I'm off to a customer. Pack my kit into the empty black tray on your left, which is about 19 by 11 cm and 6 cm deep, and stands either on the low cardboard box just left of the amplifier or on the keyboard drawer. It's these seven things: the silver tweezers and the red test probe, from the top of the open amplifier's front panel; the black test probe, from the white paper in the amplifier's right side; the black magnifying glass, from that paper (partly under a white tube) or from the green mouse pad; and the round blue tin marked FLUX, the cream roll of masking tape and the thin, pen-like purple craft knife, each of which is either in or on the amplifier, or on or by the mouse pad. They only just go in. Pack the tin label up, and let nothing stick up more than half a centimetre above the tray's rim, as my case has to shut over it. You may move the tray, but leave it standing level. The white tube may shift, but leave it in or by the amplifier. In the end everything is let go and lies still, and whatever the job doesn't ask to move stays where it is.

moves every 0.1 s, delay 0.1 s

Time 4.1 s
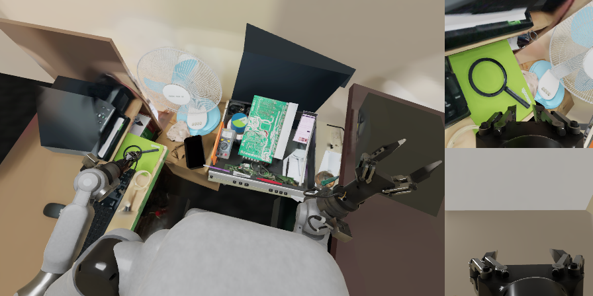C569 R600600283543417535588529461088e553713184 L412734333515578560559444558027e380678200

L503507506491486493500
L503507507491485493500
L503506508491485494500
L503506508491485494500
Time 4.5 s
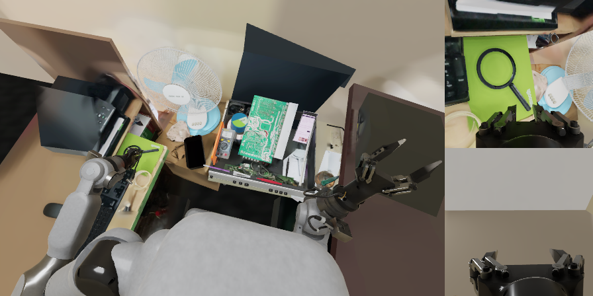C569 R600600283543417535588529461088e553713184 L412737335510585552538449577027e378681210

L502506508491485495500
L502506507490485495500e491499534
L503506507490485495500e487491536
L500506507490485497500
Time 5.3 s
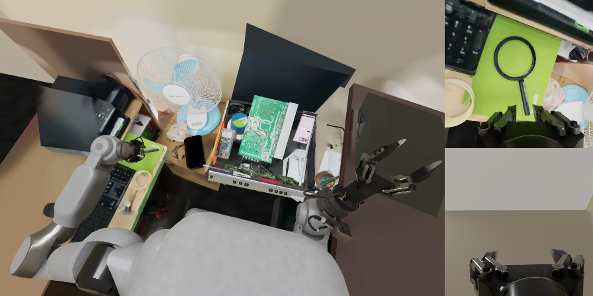C569 R600600283543417535588529461088e553713184 L413742338504595532500468595027e373680232

L500504503496494500500
L501503503496494499500
L500504502494492499500e497493519
L500502504496494499500e496491517
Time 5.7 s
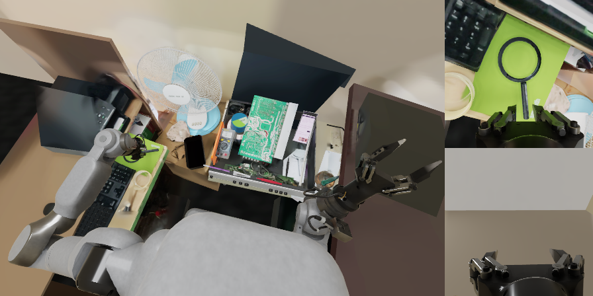C569 R600600283543417535588529461088e553713184 L414744339502597526489475596027e371678239

L499501503497496500500
L500502501498497500500
hold
hold
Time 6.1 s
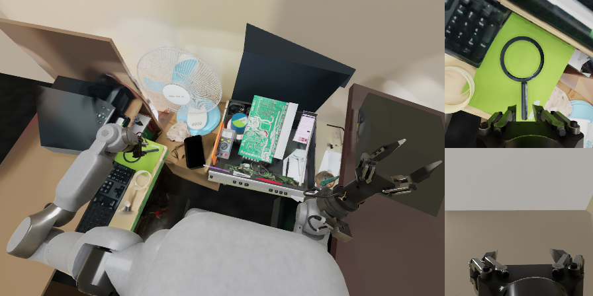C569 R600600283543417535588529461088e553713184 L414744340501597523486477596026e371676243

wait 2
L498502501500499500495
L497504501499499500495
L497505501
L498504501
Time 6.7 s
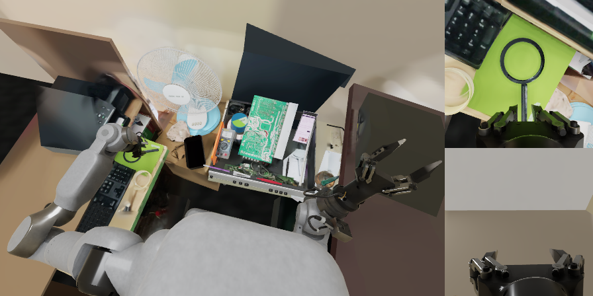C569 R600600283543417535588529461088e553713184 L412745340501598522485478596022e371676243

L499504501
L499505502
L498505502
L498504501
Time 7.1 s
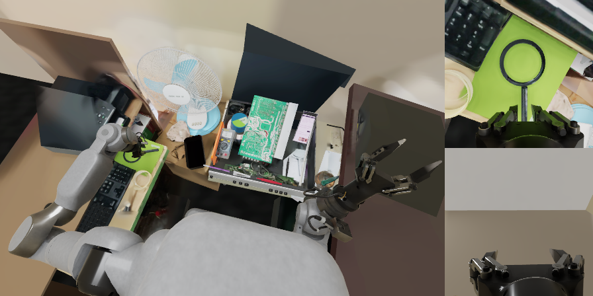C569 R600600283543417535588529461088e553713184 L412747340501598522485478596022e371677243

L498504501
L498505501
L498506501
L498505500
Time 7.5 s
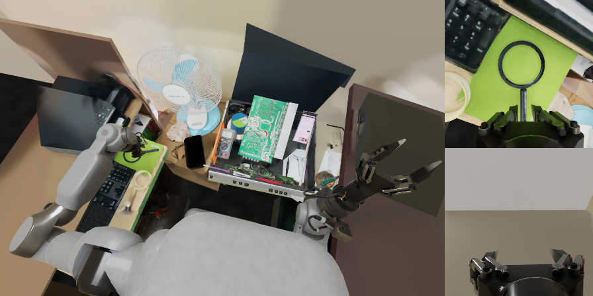C569 R600600283543417535588529461088e553713184 L411748341501597522485478596022e371677243

L499506500
L500506501
L501507501
L501504502
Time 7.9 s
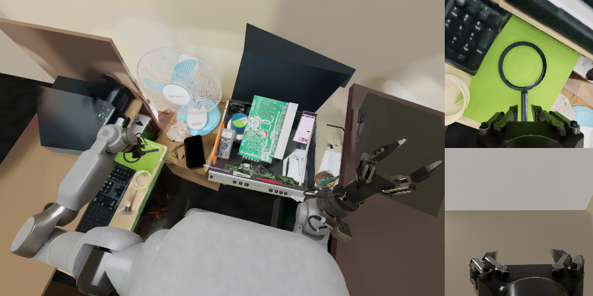C569 R600600283543417535588529461088e553713184 L410751341501598522485478596022e372678242

L501504501
L500504502
L501505502
L501504502
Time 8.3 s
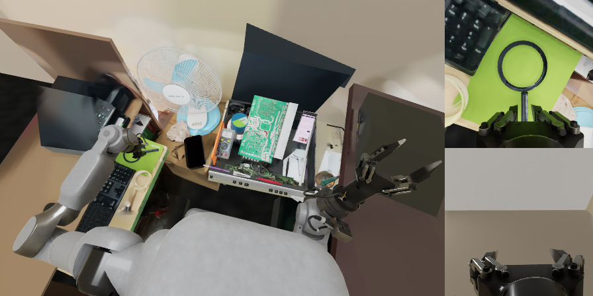C569 R600600283543417535588529461088e553713184 L410752342501598522485478596022e372679243

L501504501
L500505502
L501506502
L501504501
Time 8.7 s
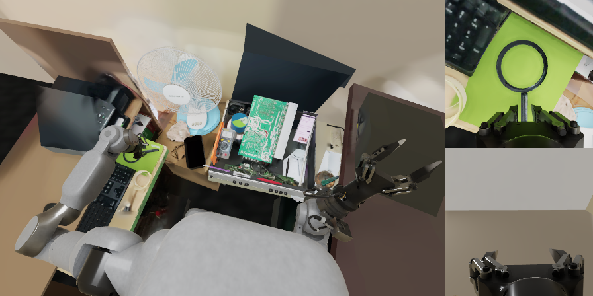C569 R600600283543417535588529461088e553713184 L410754342501598522485478596022e373680243

L501503501
L500503502
L501503501
L501503501
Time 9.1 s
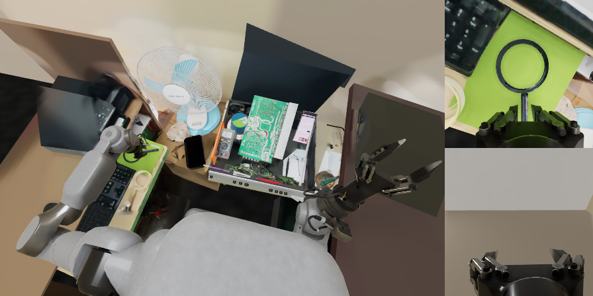C569 R600600283543417535588529461088e553713184 L410755342501598522485479596022e373680243

L501503501
L500500500
L500500500
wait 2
L500500500500500500492
L500500500500500500492
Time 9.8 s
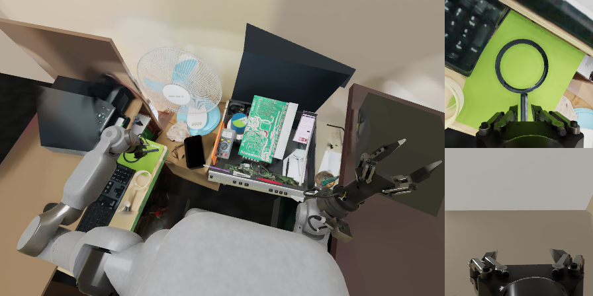C569 R600600283543417535588529461088e553713184 L410755342501598522485478596020e374680243

L500500500500500500495
hold
hold
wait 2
L500501500500500500486
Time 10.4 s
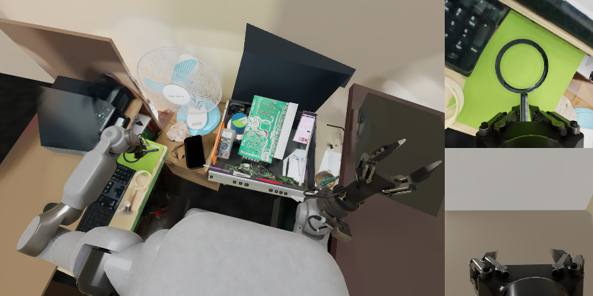C569 R600600283543417535588529461088e553713184 L410755342501598522485478596015e374680243

L500501500500500500486
L500501500500500500489
L500501500500500500489
L500501500500500500489
hold
L501494500
L501486500
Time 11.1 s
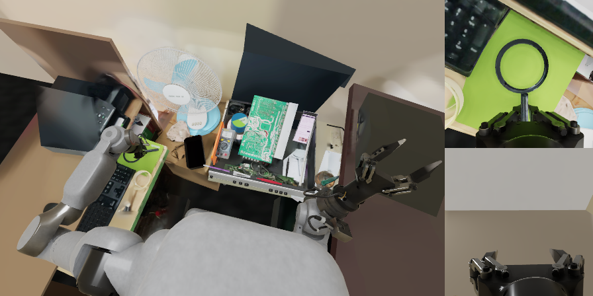C569 R600600283543417535588529461088e553713184 L410755342501598522485479596012e373680243

L506475501502504499490
L510468504503507499490
L518469502504512499490
L524470503506515499490
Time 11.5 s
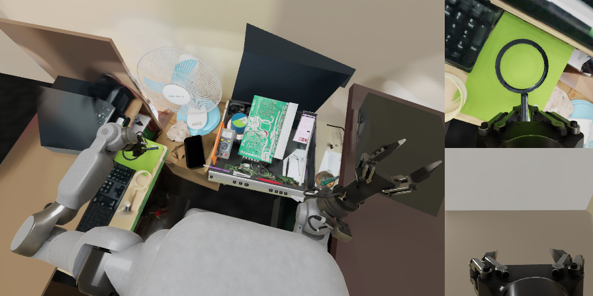C569 R600600283543417535588529461088e553713184 L414745343504597524494476597012e371677243

L528475502506517499490
L529478503506519499490
L530484504506519500490
L531488504505519501490
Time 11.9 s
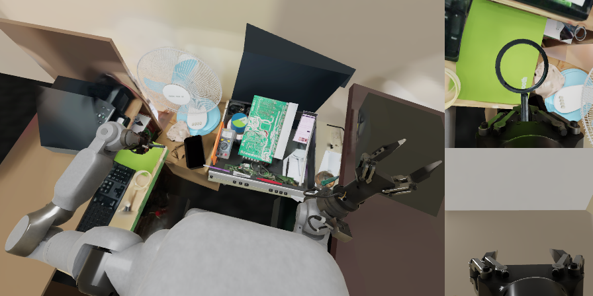C569 R600600283543417535588529461088e553713184 L426737344513595530518468593012e370674245

L532494503504519502490e499493517
L532496505503519502490e501494520
L533499504501520503490
L532500506501519503490
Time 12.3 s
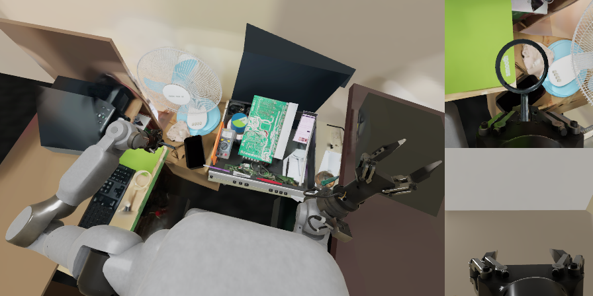C569 R600600283543417535588529461088e553713184 L439736345518594529545466583012e371674252

L532503507500519503490
L532505506499518504490e514504533
L531509507497518504490e516502536
L530513507496518505490
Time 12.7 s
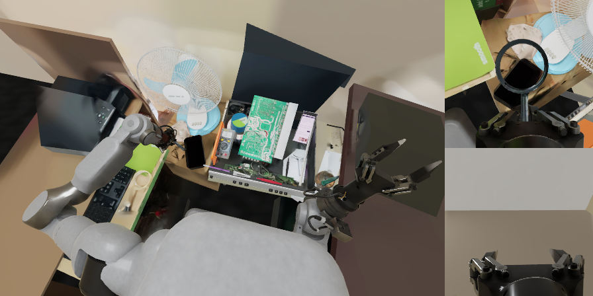C569 R600600283543417535588529461088e553713184 L452739347520596521568471568012e378677264

L529517507495517505490
L530518507494517504490e526503537
L525520508494515504490e523497535
L520521509495513504490
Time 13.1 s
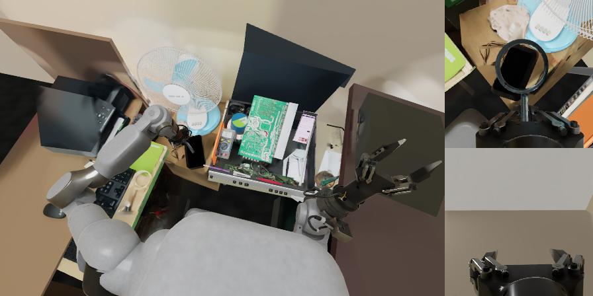C569 R600600283543417535588529461088e553713184 L465748350517598507585481549012e388680278

L514527507496508502490
L508532507498504501490e511499513
L503532504498502501490e506496511
L500532504
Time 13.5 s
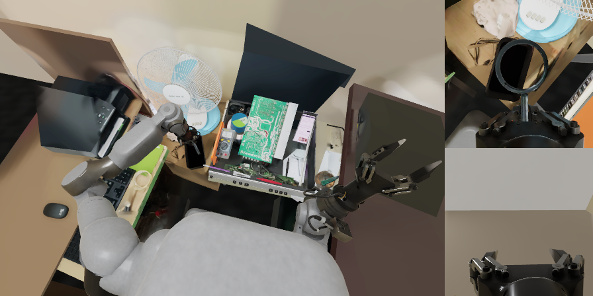C569 R600600283543417535588529461088e553713184 L469760352517599503588484544012e394681284

L500534505
L500536503
L499537502e508504503
L500537502e509503505
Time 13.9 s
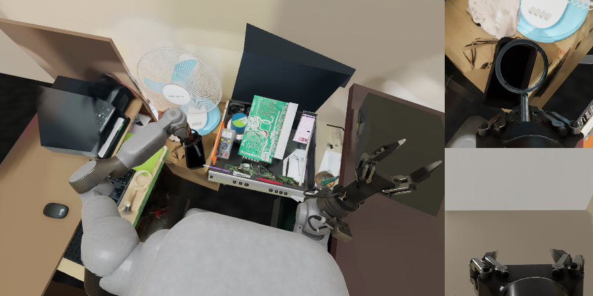C569 R600600283543417535588529461088e553713184 L469776354517599503588484544012e398683285

L499535504
L500533504
L500529503
L499525501
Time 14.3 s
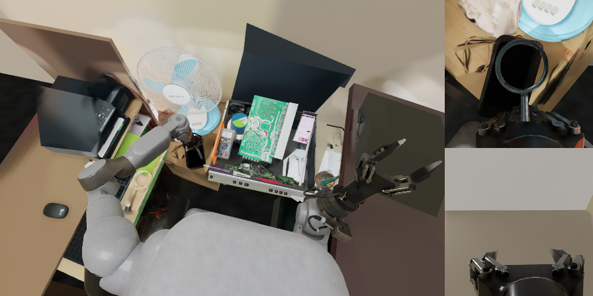C569 R600600283543417535588529461088e553713184 L469788355516599503589484544012e402686286

L499519501
L500515500
L500509500
L500507500
